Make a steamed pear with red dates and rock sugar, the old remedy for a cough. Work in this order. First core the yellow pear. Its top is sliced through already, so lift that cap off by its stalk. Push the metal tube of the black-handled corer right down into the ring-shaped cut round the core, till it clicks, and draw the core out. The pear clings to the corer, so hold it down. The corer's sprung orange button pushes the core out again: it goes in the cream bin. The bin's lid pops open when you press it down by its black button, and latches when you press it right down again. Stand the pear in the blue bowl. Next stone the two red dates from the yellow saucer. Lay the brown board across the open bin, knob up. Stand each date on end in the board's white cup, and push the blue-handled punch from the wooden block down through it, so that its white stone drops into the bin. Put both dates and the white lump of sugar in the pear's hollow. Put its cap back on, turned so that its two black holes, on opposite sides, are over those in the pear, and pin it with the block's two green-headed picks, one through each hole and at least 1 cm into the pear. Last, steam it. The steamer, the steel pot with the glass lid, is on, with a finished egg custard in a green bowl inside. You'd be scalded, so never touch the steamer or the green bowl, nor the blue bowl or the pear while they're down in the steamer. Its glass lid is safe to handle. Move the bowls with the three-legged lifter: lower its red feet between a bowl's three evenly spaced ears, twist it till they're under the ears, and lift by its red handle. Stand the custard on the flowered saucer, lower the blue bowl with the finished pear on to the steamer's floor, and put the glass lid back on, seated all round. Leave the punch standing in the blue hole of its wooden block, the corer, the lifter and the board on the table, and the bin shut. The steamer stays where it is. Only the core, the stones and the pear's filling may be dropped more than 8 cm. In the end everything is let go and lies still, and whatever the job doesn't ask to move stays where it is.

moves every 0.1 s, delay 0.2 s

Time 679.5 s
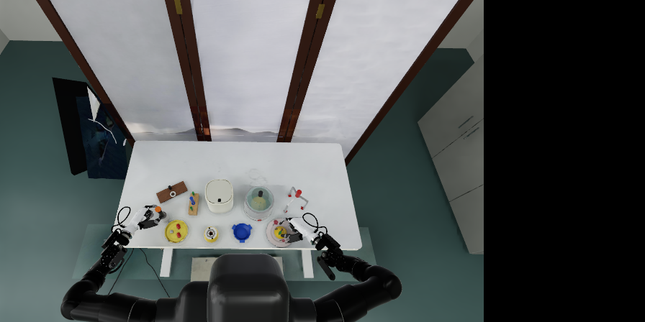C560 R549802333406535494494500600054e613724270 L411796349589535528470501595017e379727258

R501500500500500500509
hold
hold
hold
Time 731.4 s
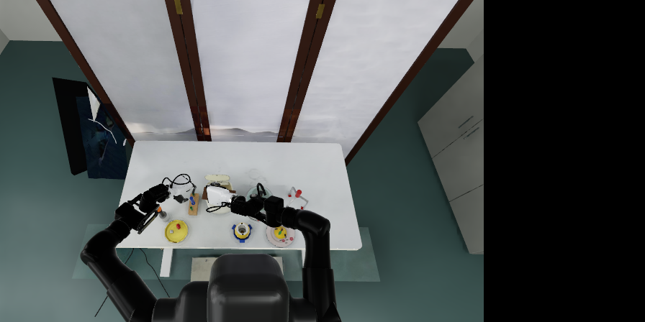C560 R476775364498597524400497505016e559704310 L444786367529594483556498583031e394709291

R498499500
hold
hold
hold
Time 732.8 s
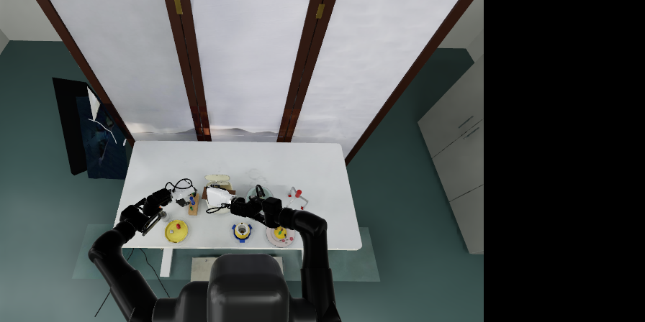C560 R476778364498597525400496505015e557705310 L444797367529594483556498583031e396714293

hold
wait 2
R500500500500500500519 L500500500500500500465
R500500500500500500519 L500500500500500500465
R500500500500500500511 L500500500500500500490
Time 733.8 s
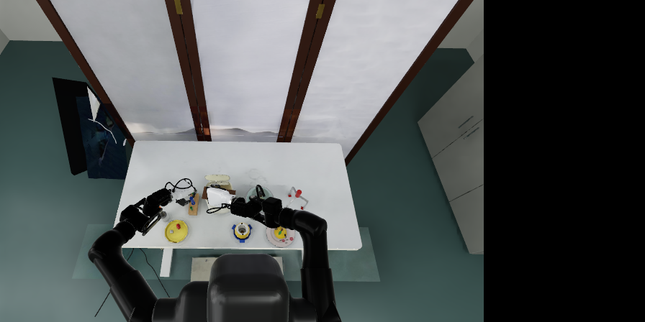C560 R476778364498597525400497505023e557704310 L444797367529594483556498583015e396714293

R500491492 L500495500
R500483484 L500490501
R503489472 L501486502
R508502464 L501486502
R512516456 L500486501
R513522454 L500485501
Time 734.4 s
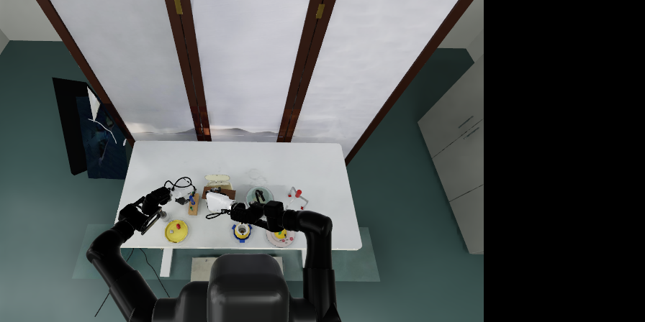C560 R477776355498597525400496505024e560701310 L444794367529594483556498582015e395712293

R511520463 L501477501
R507514474 L502469501
R504506489 L507457501
R502502496 L512450499
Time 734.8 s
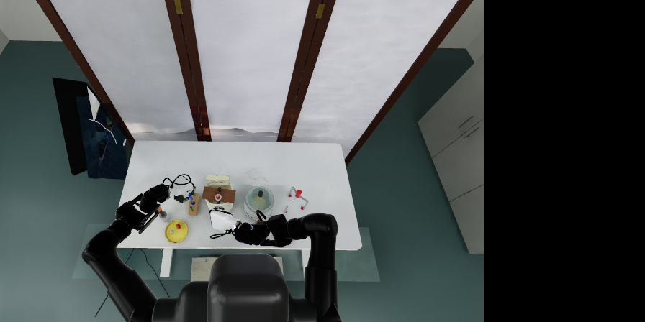C560 R481783339498597525400497505024e564703309 L444786367529594482556498582015e394708292

Re497495500 L520444499
Re496494500 L524442499
R498497500 L529456498
R498498499 L532471497
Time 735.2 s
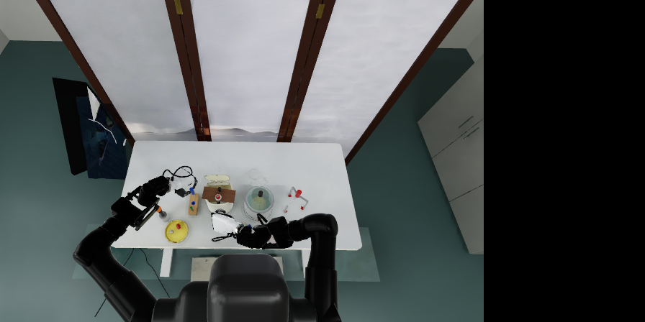C560 R482784337498597524400497505024e564703309 L450766366529594482556499583015e393700290

L530488494
L527495494
L533500493
L542499493
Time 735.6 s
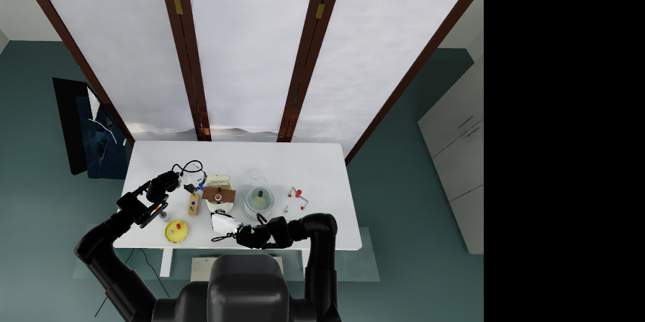C560 R482784337498597525400497505024e563703309 L461756366529594483556497583015e397696293

L536499494
L526500495
L512500498
L505500498
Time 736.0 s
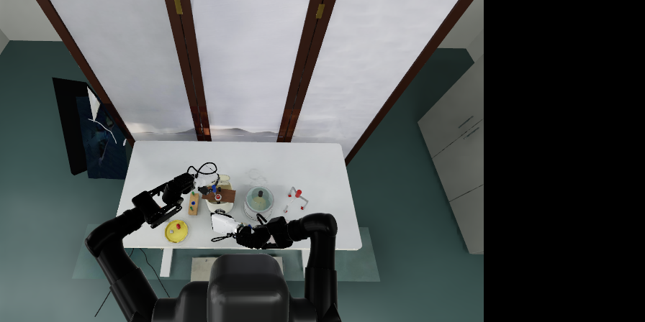C560 R482784337498597525400496505024e563702309 L475756364529594483556498583015e402696297

hold
hold
L500503500
L500507501
L500510500
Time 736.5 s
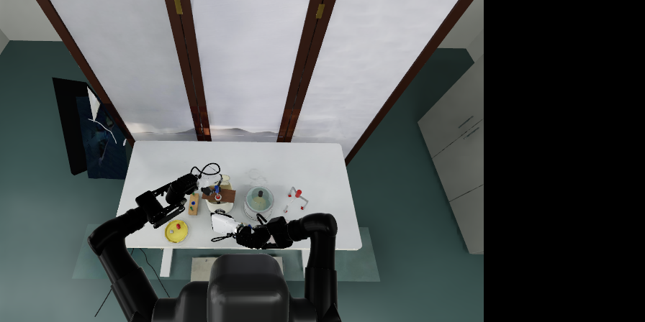C560 R482784337498597525400497505024e563702309 L477756363529594483556497583015e404696298

L500510500
L499511500
L499513500
L499513499
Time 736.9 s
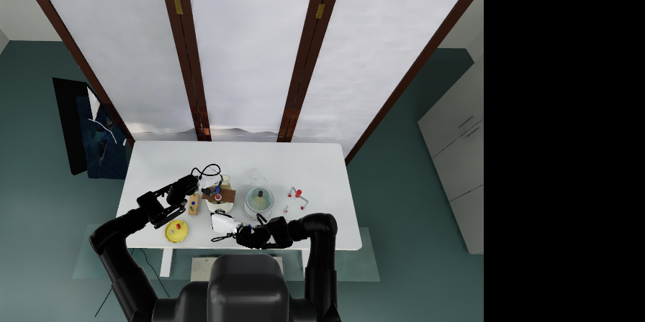C560 R482784337498597525400497505024e563702309 L477759364529594483556497583015e404698299

L500511499
L500507499
L500503500
hold
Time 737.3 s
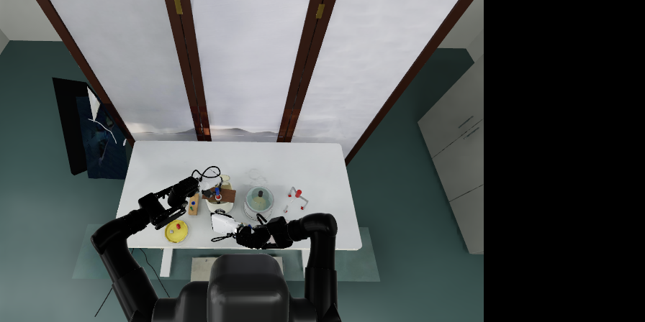C560 R482784337498597525400497505024e563702309 L477763364529594483556497583015e404699299

hold
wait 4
L500494501
L500488502
L501482502
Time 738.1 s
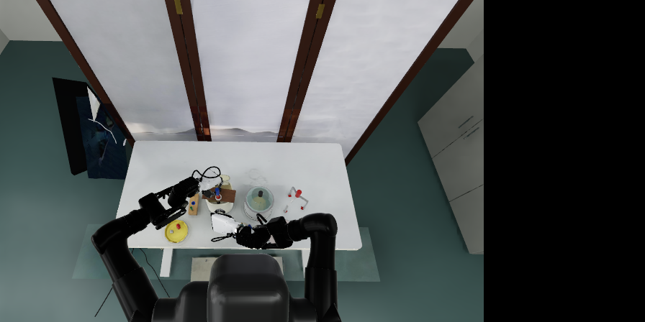C560 R482784337498597525400497505024e563702309 L477764364529594483556498583015e404699299

L500481501
R498494511498500500500 L499476501
R496488522497500500500 L499471501
R492475540496501500500 L485476503
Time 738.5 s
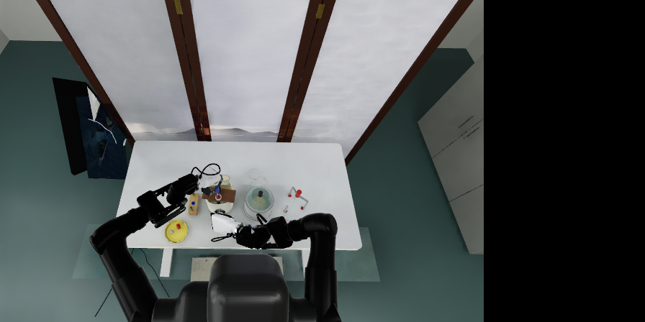C560 R481784337498597523400497505024e563702309 L477758364529594482557498582015e404697298

R491469550494501499500 L471483504
R490467551496500499500 L458500505
R491472545497500499500 L455512505
R493480530497500499500 L457535504
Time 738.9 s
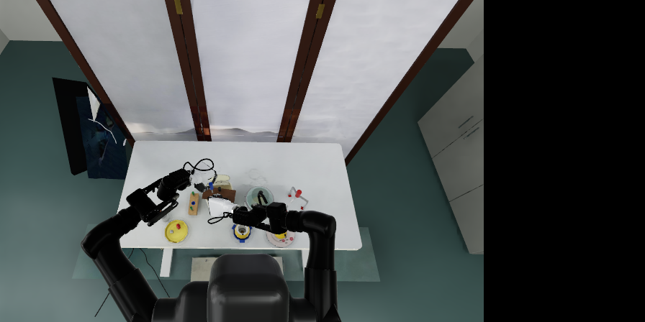C560 R478775352500599515400499505024e561698309 L469750364529594483557498582015e400694295

R495486518 L462549504
R497494507 L467558501
R498497503 L470559501
L476553501
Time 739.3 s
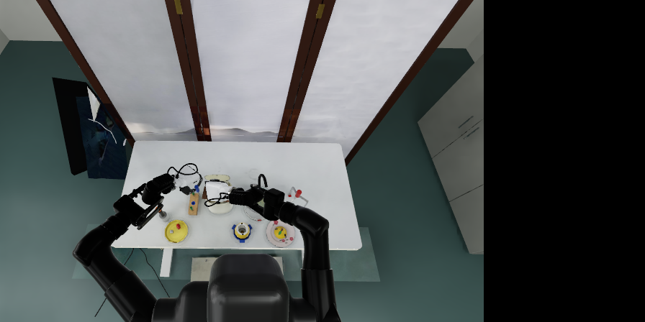C560 R476768363501599511400501505024e556697309 L453765366529594484557497582015e394699291

L482546500
L492532500
Re504505501 L497524499
Re504505501 L501511500
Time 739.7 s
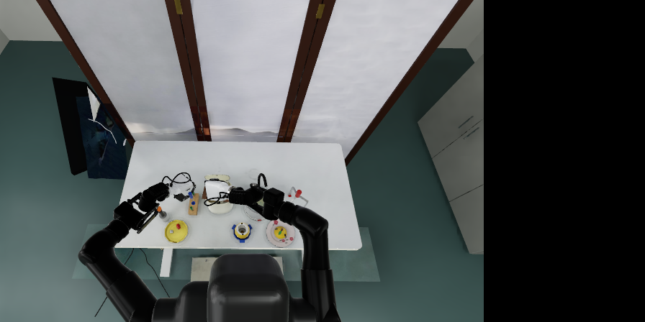C560 R476768363501599511400501505024e555697309 L444785367529594483556497583015e393707291

R504504501 L500504499
R504503501
R503502501
R503502501
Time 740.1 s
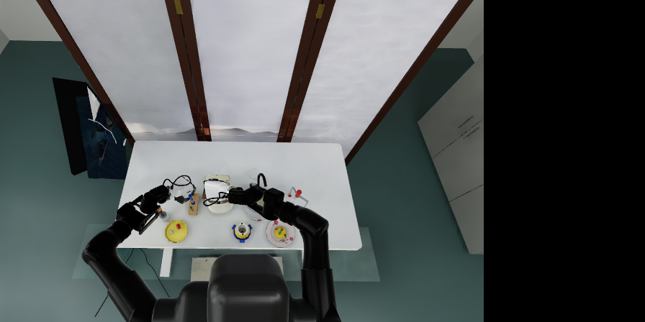C560 R475767363500599511400500504024e556699309 L444789367529594483556498583015e394710292

R503502501
R503502501
R502501500
hold
hold
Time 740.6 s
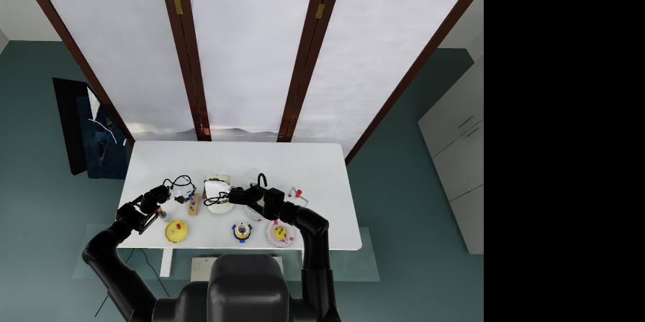C560 R475767363500599511400500505024e556699309 L444789367529594483556498583015e394710292

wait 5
R500512500 L500505501
R500524500 L500510501
R499528498 L501515499
R498525498 L501516498
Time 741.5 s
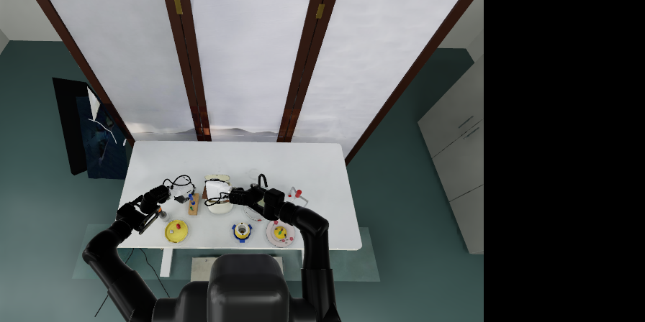C560 R476770364501599512400500505024e556700310 L444790367529594483556497583015e394710292

R498514498 L500516499
R498505498 L499515499
R498500499 L500509499
R498500499 L500504499
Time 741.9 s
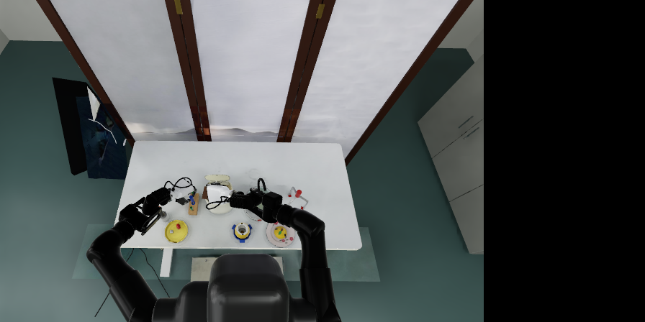C560 R477778363501599511400500505024e555705310 L444795367529594483556497583015e396713293

R498500499
R498500499
R498500499
R498500499
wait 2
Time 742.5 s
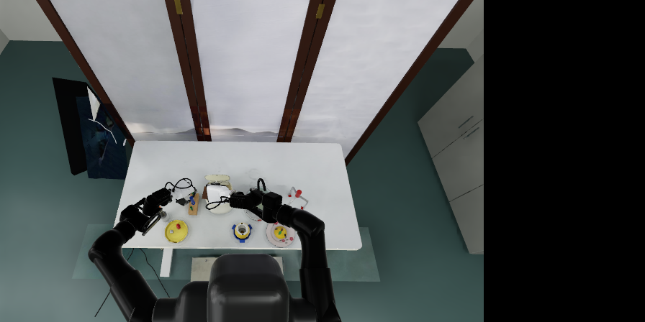C560 R476778363501599511400500505024e555705310 L444797367529594483556497583015e396714293

hold
R499499500499500500472 L500500500500500500528
R499499500499500500472 L500500500500500500528
R499499500500500501490 L500500500500500500517
R500500500500500501490 L500500500500500500505
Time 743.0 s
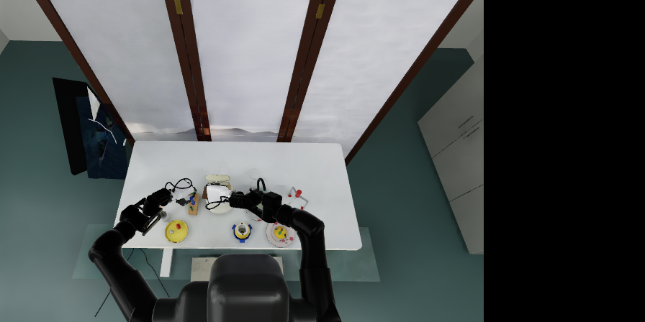C560 R476778363501599511400501505015e555705310 L444797367529594483556498583022e396714293

R500500500500500500490
hold
hold
R500488501 L495491504
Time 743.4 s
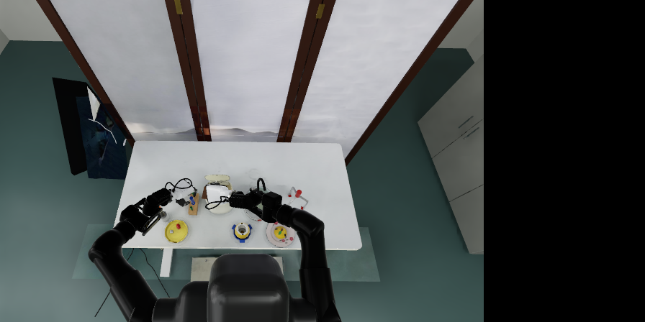C560 R476778363500599511400500505015e555705310 L444797367529594483556498583031e396714293

R500477503 L490482509
R503473501 L487478511501501501500
R507478497 L489480509501503501500
R516497484 L489485498503507502500
R525514474 L489488487504510503500
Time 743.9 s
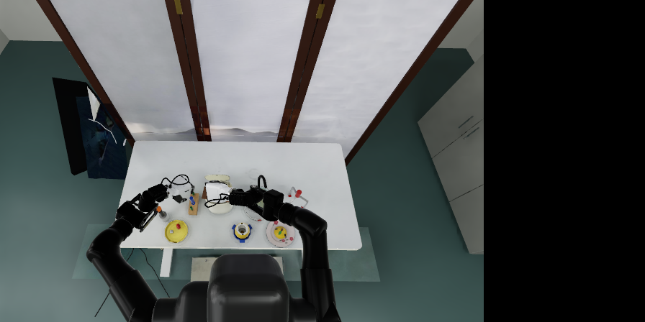C560 R476771363501599510400500505015e557701310 L441791369528594482558498581031e395711293

R536529464 L491493478503511503500
R541534460 L492496476503510502500
R542535459 L492502472503511503500
R540534459 L491506468504513504500
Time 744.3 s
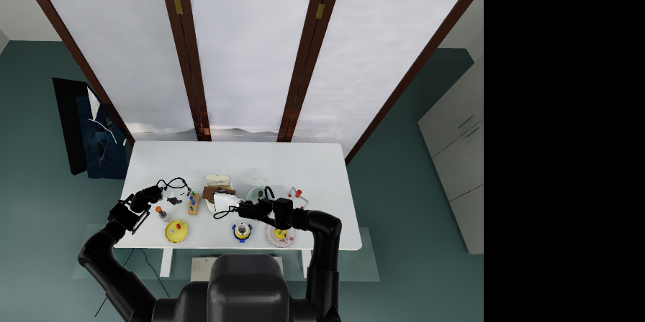C560 R486778351501599512400500504015e567699308 L437787363522596483570497572031e392707289

R533530466 L488519460505518504500
R526527473 L484529454505522505500
R514522486 L484534457504520506500
R505520494e490505504 L487532466504517505500
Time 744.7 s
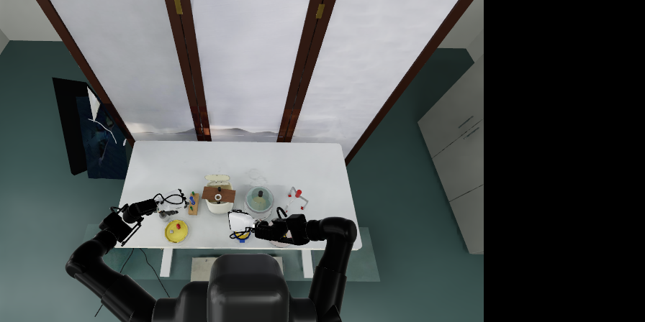C560 R501791337501599512400500504015e578703306 L434792349512598486585497553031e387706283

R501512499e485497506 L491524477503511503500
R496501501 L494516485502507502500
R497497502 L498507493501503500500
L499502498
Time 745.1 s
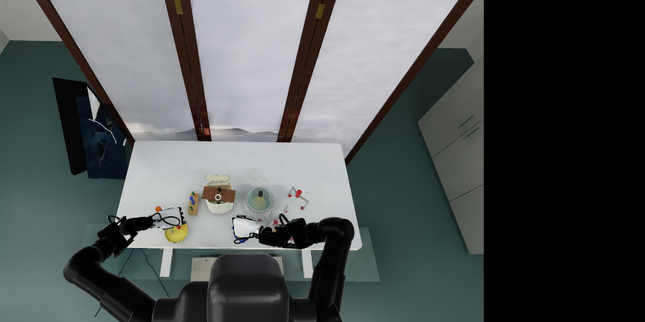C560 R504798334501599510400500505015e577705307 L429804336503599490595500532031e385709280

hold
hold
hold
R500499500500500500521 L499511505
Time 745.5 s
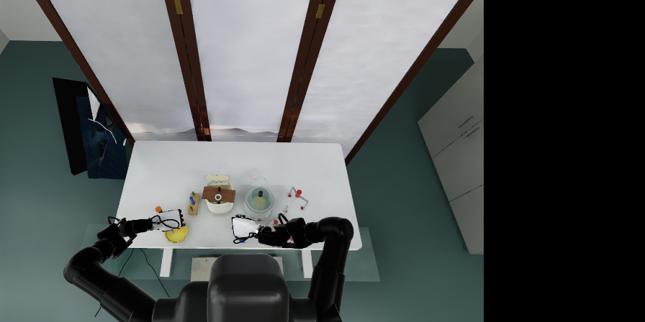C560 R503798334501599511400500505015e576705307 L429805335503600490595500531031e385710280

R500499500500500500521 L497521510
R500500500500500500511 L498524509
Re491493502 L499522509
R497489501499501502500e493485501 L500513505
R491474505499502505500 L500504501
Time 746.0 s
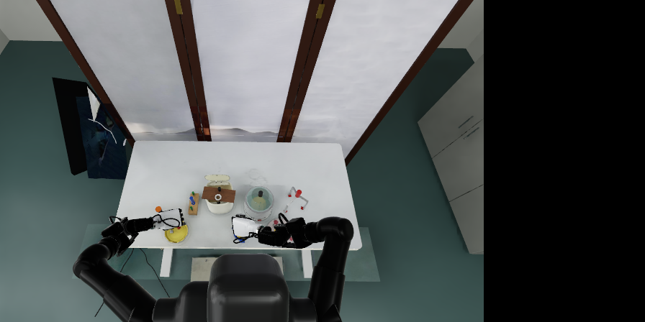C560 R504798334501599510400500505024e576704307 L428812339503600491595500531031e388715284

R483465508495507513500
R478462510492512520500
R474459511490514525500
R473459510488515527500
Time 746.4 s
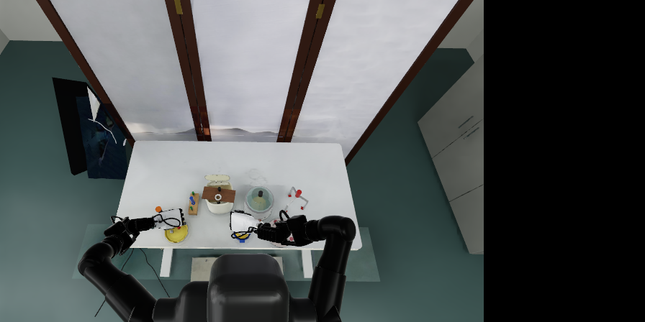C560 R498787336488599505402487513025e577700306 L428815340503600490595500531031e389717285

R477463509489514524500
R480469508490512521500
R485479503493508515500
R491487500495506509500
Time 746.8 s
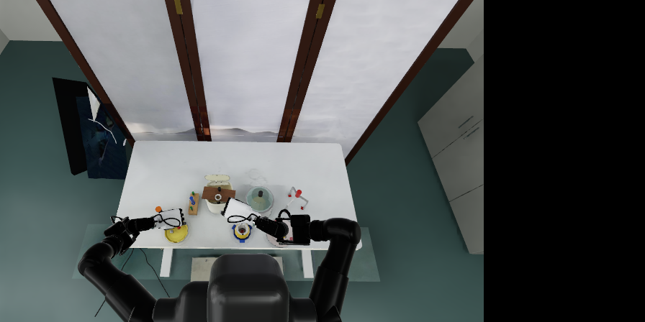C560 R487769341453588496417457536025e581702305 L427815340503600491595500531031e389717285

R495495497497502504500 Le498504497
R498499498 Le498504497
R499501498
R500501499
